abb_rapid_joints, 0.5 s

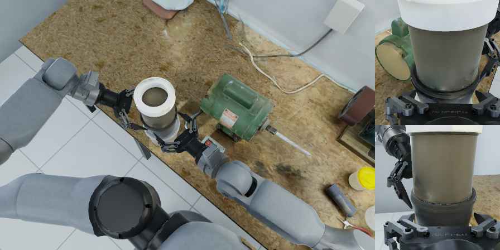R joints -20 85 -65 99 49 -15 11, 249 384 178, 11 96 -26, 99 -11 0, 102. L joints 151 -37 -94 -98 -47 -13 74, 238 434 180, 42 -72 -55, -86 -50 -1, 102. Camera 26 109 1034, 28 23 -93, 64 -77 0
T_ROB_R: MoveAbsJ [-19.8,85.4,-65.1,99.0,48.8,-15.4,11.4], vmax, fine, tool0;
T_ROB_R: g_MoveTo 101.8;
T_ROB_L: MoveAbsJ [151.0,-36.8,-94.1,-97.6,-47.4,-13.2,74.0], vmax, fine, tool0;
T_ROB_L: g_MoveTo 101.8;

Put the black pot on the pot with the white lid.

T_ROB_R: MoveAbsJ [-19.2,80.3,-65.0,104.7,49.1,-16.8,11.9], vmax, fine, tool0;
T_ROB_L: MoveAbsJ [152.4,-38.0,-98.4,-94.7,-48.4,-12.6,78.9], vmax, fine, tool0;
